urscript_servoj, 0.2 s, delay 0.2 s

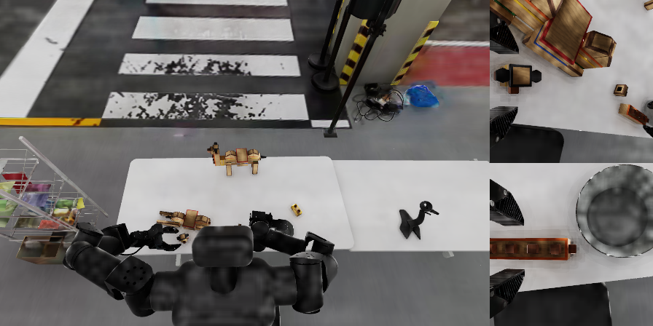R joints -29 -32 70 -108 -138 -75 -73, 317 -144 63, 0 0 -100, -99 15 0, 55. L joints -74 61 -144 -77 49 -35 -16, 311 271 59, 19 -68 -70, -96 -26 0, 66. Camera -94 -38 1429, 53 -4 -85, -4 -100 2
servoj([-0.5065, -0.5503, 1.2221, -1.8794, -2.4079, -1.3149, -1.2788]) # right
rq_move(111) # right
servoj([-1.2935, 1.0610, -2.5163, -1.3376, 0.8638, -0.6155, -0.2760]) # left
rq_move(81) # left

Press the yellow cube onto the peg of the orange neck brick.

servoj([-0.4834, -0.5356, 1.2018, -1.8428, -2.4238, -1.2854, -1.2437]) # right
rq_move(108) # right
servoj([-1.2667, 1.0350, -2.5087, -1.3072, 0.8781, -0.6262, -0.2693]) # left
rq_move(79) # left
